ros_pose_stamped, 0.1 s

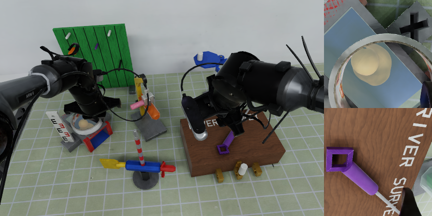R 389 -90 143, 41 -8 -91, 87 33 37, 37. L 443 235 74, 22 2 -97, 10 -100 0, 8. Camera 18 34 588, 66 3 -75, -1 -100 -5
right_pose: {position: {x: 0.3887, y: -0.0897, z: 0.1428}, orientation: {x: 0.574, y: 0.790, z: 0.090, w: 0.195}}
right_gripper: {position: 0.0374}
left_pose: {position: {x: 0.4429, y: 0.2347, z: 0.0739}, orientation: {x: -0.992, y: -0.048, z: -0.113, w: 0.003}}
left_gripper: {position: 0.0077}

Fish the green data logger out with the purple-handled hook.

right_pose: {position: {x: 0.3680, y: -0.0956, z: 0.1370}, orientation: {x: 0.490, y: 0.848, z: 0.033, w: 0.201}}
right_gripper: {position: 0.0384}
left_pose: {position: {x: 0.4428, y: 0.2347, z: 0.0739}, orientation: {x: -0.993, y: -0.048, z: -0.112, w: 0.003}}
left_gripper: {position: 0.0000}
